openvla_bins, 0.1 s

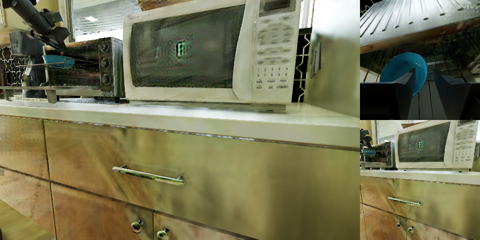R -468 -282 737, 22 47 85, 88 29 -38, 30. Camera 57, 0 -99 -16

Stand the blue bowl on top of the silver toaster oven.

128 129 130 128 128 128 88
